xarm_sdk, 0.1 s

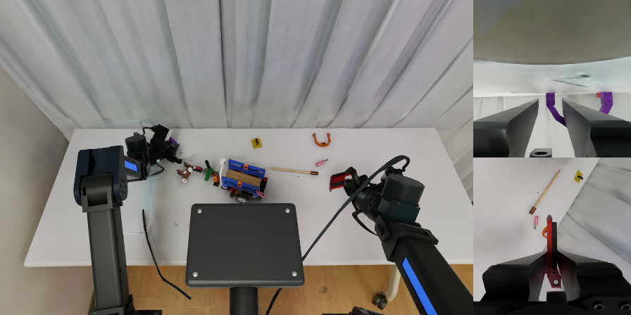R 338 -272 212, 76 12 -64, 49 53 69, 12. L 588 254 13, 77 -40 -50, 47 88 2, 28. Camera 21 13 852, 52 1 -85, 2 -100 0
right.set_servo_cartesian([337.6, -272.3, 211.7, 132.7, 19.9, 116.7])
right.set_gripper_position(125)
left.set_servo_cartesian([588.0, 254.4, 12.8, 177.8, 60.3, 149.9])
left.set_gripper_position(280)

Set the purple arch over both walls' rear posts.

right.set_servo_cartesian([337.5, -272.2, 211.6, 132.8, 20.0, 116.7])
right.set_gripper_position(0)
left.set_servo_cartesian([589.7, 251.3, 8.7, 179.2, 60.1, 151.1])
left.set_gripper_position(0)
